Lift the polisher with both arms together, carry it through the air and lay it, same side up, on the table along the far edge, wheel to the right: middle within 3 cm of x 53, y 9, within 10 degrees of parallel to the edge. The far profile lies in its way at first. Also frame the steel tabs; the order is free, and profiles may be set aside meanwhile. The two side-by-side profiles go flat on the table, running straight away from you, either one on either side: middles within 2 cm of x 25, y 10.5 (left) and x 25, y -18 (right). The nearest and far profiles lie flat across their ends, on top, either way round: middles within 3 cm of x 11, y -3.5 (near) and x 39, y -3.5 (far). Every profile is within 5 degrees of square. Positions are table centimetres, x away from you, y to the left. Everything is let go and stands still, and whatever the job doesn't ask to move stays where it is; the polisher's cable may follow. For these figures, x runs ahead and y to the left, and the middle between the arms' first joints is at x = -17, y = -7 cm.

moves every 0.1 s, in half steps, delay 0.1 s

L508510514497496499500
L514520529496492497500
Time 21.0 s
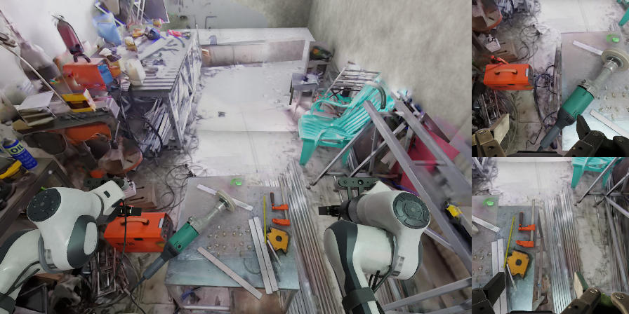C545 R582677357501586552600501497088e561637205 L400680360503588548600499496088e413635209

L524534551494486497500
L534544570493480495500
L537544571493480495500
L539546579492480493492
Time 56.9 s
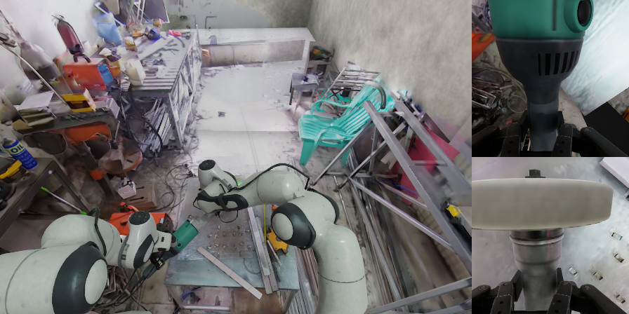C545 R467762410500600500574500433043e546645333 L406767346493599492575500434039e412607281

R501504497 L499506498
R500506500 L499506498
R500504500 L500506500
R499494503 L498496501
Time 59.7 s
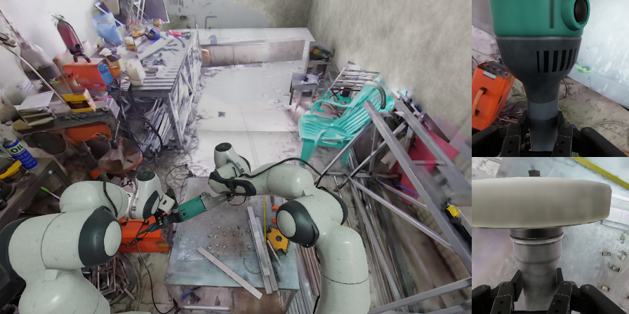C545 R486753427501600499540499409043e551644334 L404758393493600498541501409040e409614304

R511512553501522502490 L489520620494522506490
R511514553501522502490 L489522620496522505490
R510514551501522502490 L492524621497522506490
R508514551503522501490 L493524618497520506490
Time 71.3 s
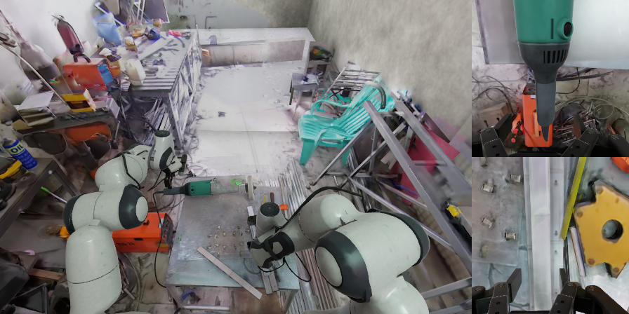C545 R525769361499600500598501518052e563612297 L406752450490600500499500400081e407641337

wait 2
R502506503
R503512505
R503516505502498499500
R501520506
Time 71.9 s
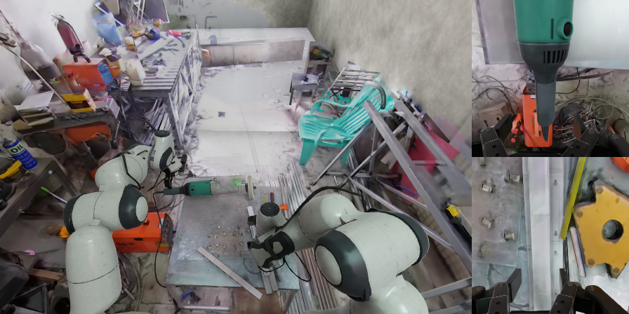C545 R525769361500600499598500518052e563613298 L406752450490600500499500400081e407641337

R498524505
R496522505
R494520506
R494514506
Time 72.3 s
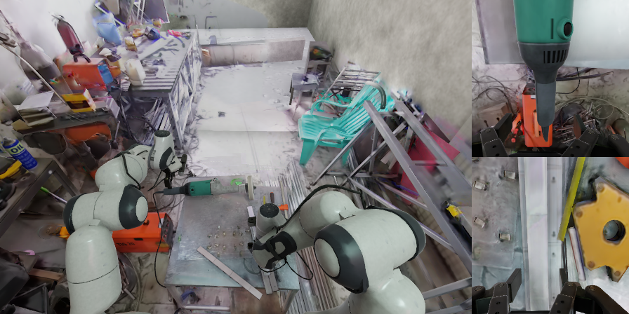C545 R526772361500600499598500518052e564614301 L406752450490600500499500400081e407641337

R496510505
R497506506
R497504506
R497502506
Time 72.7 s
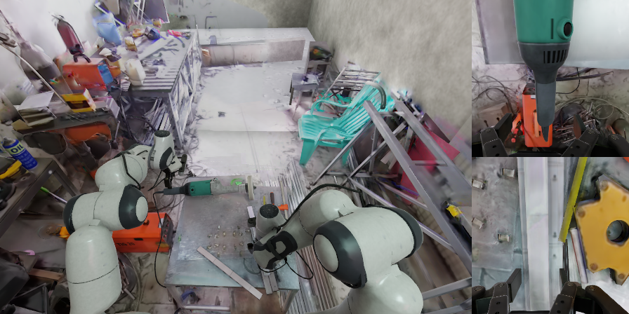C545 R526773361500600498598500518052e564615303 L406752450490600500499500400081e407641337

R496502505
R497502504
hold
hold
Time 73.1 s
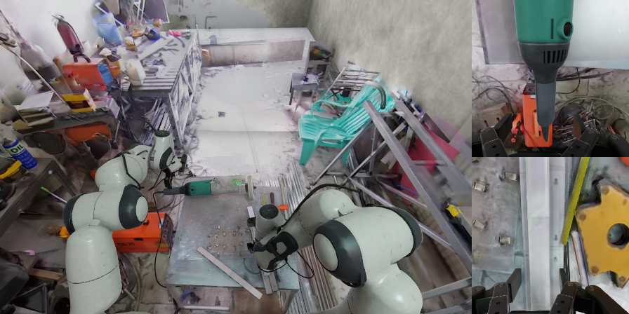C545 R525774362500600500598500518052e564615304 L406752450490600500499500400081e407641337

hold
hold
hold
R501500497499500498460
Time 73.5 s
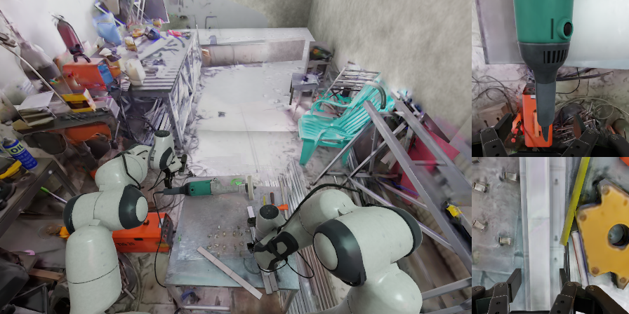C545 R525774362500600500598500519052e564615304 L406752450490600500499500400081e407641337

R501500497499500498460
R501500497500500500460
R502500499500500500463
R503500498500500500473
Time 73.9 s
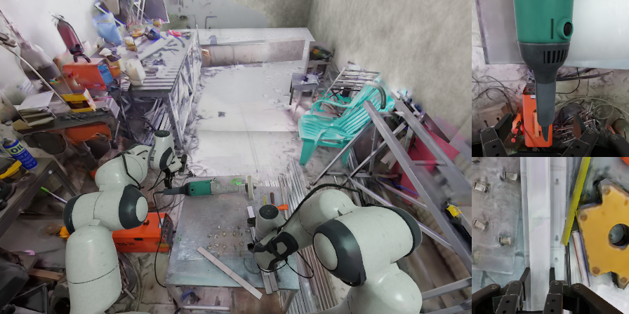C545 R525774362500600500598500518026e564615304 L406752450490600500499500400081e407641337

R503500498500500500473
R503500498500500500473
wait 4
R502480499500498500490
R501462502500496500490
R492450511500488500490
R488440523501480497490
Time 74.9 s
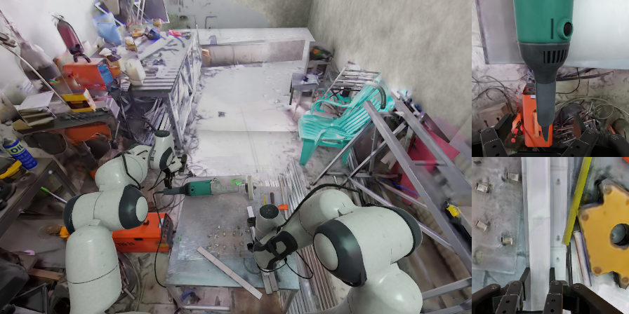C545 R524773362498600499598502519026e564615303 L406752450490600500499500400081e407641337

R481444536502468495490 L508500486500502500500
R475454546502456495490 L516500471500506500500
R466466553501452497490 L531500444499512498495
R460476559501450497490 L542498419499518498495
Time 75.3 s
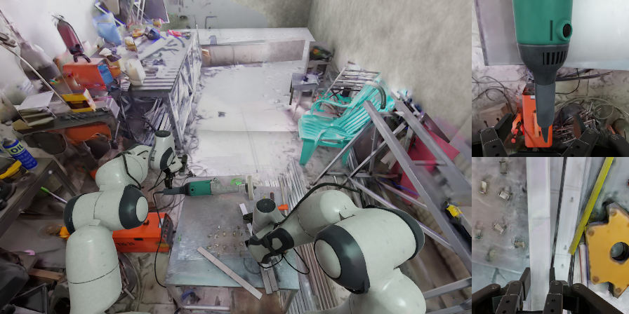C545 R522768365499600500594501533026e564614301 L407753449490600499499499400081e407640337

R459484550499458498490 L539494421501520497495
R453494547498460501490 L540490411503522496500
R453498547497460502490 L541488404503524496500
R452500550497460502490 L546490397503524496500
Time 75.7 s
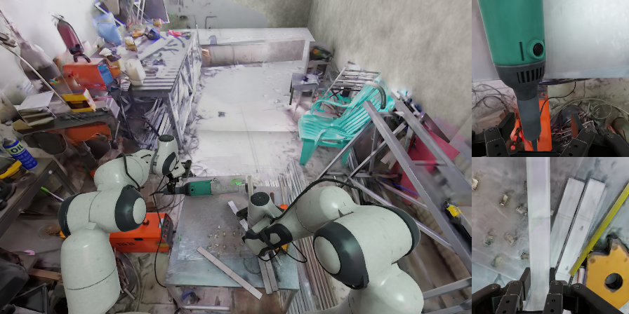C545 R518766372501600502586499551026e564615304 L414753441491600498491498400076e408635333

R463498541496470500490 L533490415503520496500
R462498542496470500490 L534490413503520496492
R461496545497466499490 L535492410504522495492
R459496550497462499490 L541494402503524494493
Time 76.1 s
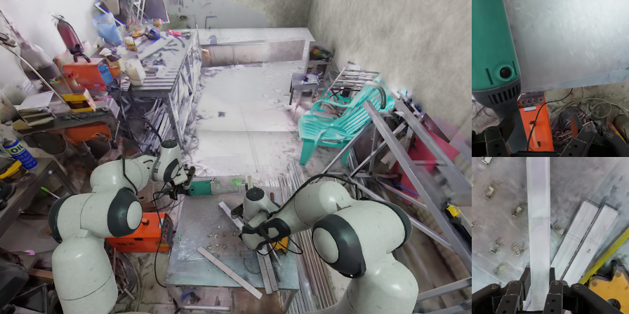C545 R513766376500600501578500563026e565618309 L420753430492600498482497402072e410628326

R466496542497470499490 L532494418504518495500
R465496544497470499490 L533492415503518494500
R464496547497466499490 L536490412503520494500
R460496552498462501490 L541490402503524494500
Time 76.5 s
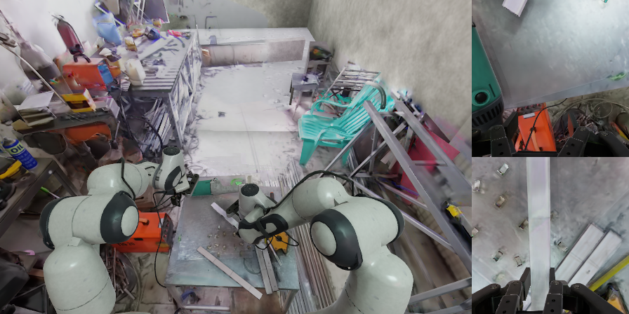C545 R509766381500600501568499573026e565621313 L425753420493600499474497403068e411623320

R467496544498470501490 L531490419504518495500
R465496544498470501490 L531490416504518495493
R463496545497466499490 L534490413503520494493
R459494550497462499490 L540492402503524494493
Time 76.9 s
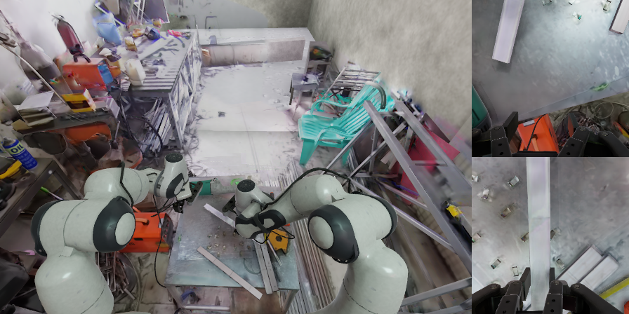C545 R505767386500600501557500582026e565624318 L431753410494600498466497406065e412619314

R464494543497470499490 L529492420504518495500
R464494543497470499490 L530490417504520495500
R466496542497466499490 L530490415504520495500
R465494544500462500490 L537492406504524495500
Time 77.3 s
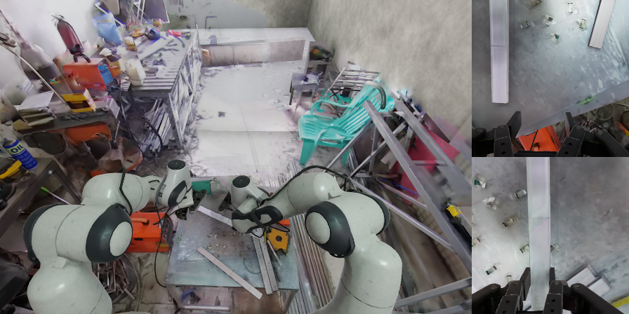C545 R501767391500600500545500589026e565627322 L437753400496600498458497409061e414616308

R470494537498470501490 L526492424505518497500
R462494544498478501490 L529494420505520497491
R456494552497482499490 L534496417504524495491
R446494564497482499490 L544498409504528495492
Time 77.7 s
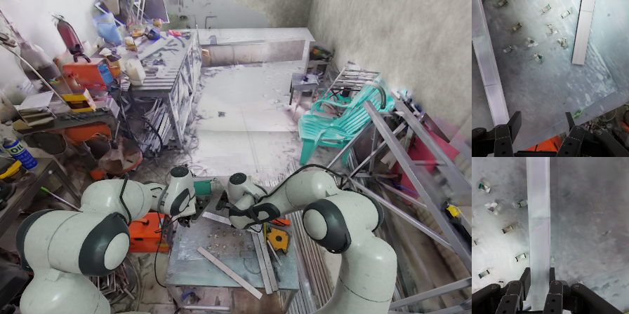C545 R498767395500600500533500594026e564630325 L443753390498600497450497414056e415613302

R456494552497486499490 L531498428505522497500
R449498560498490501490 L533498427506514499500
R443500566498492501490 L534500426506508499500
R434498578498494501490 L544504418506506499500
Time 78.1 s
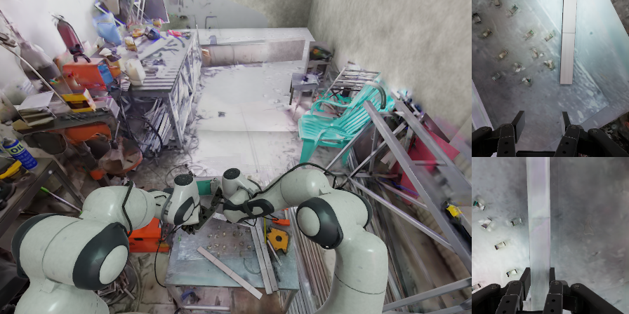C545 R492767402500600500529500596026e561635329 L450754381500600497442497419052e417611297

R445498565497494499490 L532502434506504499500
R448500559497494499490 L536504432507500501500
R457502554497494499490 L538506433507498501500
R459502555498494501490 L550510424509496500500
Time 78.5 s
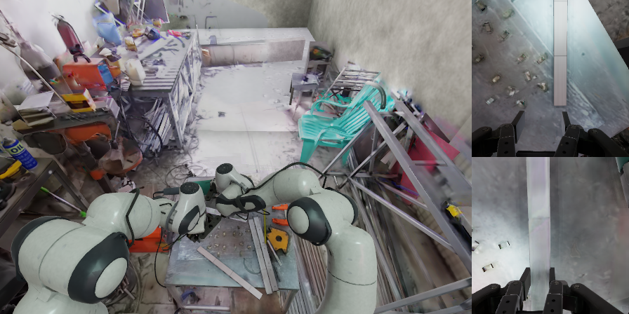C545 R485768409500600500529499596026e557642334 L457756372500600496439497421052e420610294

R468500545 L537506438509498500500
R477508538 L537508438507498501500
R485516531 L538510437508496502500
R489524529 L547512433507496501500
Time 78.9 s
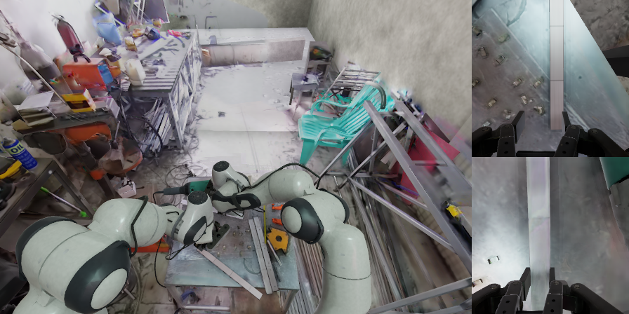C545 R481770414500600501529499596027e554647337 L466758364500600496439497421052e422610292

R490518524 L536510446507496501500
R490512519 L538514445507498501500
R488508516 L540518444507498501500
R490504515 L545522441507498501500
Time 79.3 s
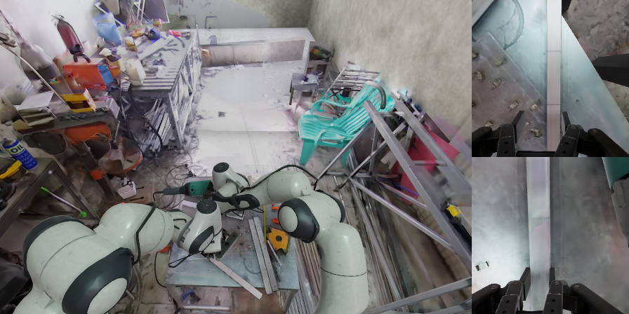C545 R481774416500600500529500596027e553650339 L474760356500600496440497420052e424610291

R489500513 L536520450507500501500
R491498512 L530528458507500501500
R491500512 L523534467507500501500
R492500511 L520538470
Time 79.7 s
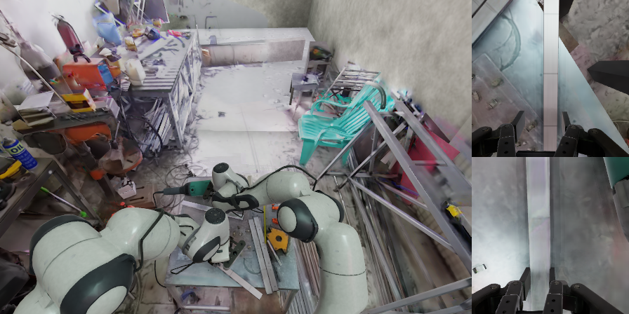C545 R481775416500600500529500596027e552651339 L481762349500600498440498420052e425610291

R492500511 L518538471
R492500511 L518534474
R492500511 L512526480
R492502511 L508522486
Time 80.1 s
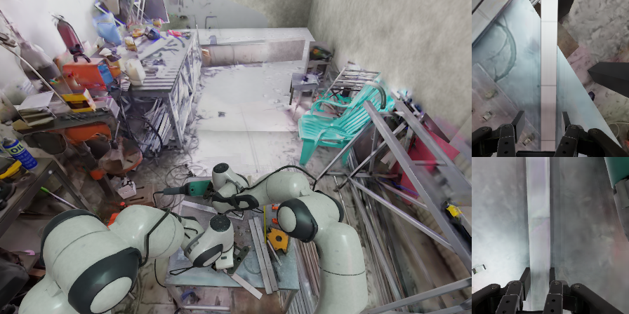C545 R481776416500600500529500596027e552652339 L484766345499600498441498420052e426612294

R491502509 L506520490
R494502506 L507522492
R496502505 L509522491
R497502504 L510522490
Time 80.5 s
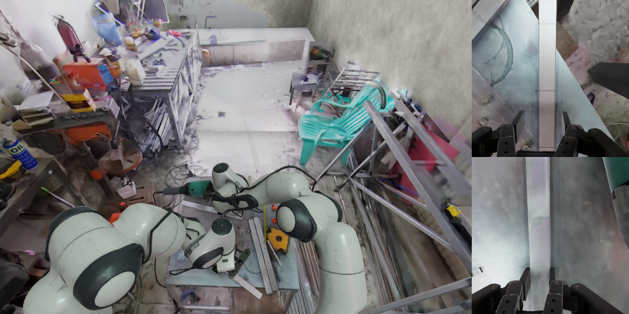C545 R480776417500600500527500596027e552653340 L484768344499600499441498420052e427612297

L509518491
L508512493
L505508497
L506506499
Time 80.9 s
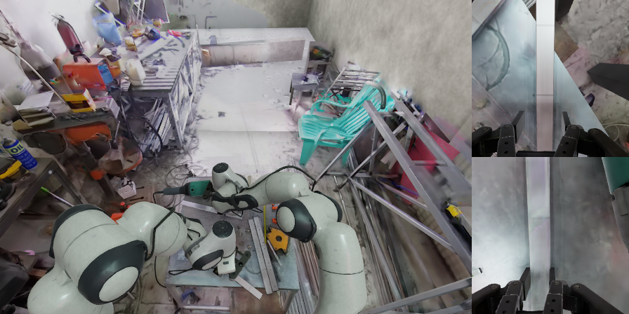C545 R480776417500600500527500596027e552653340 L485770343499600498441498419052e428613299

L506504499
L506504499
L505504497
L500504496
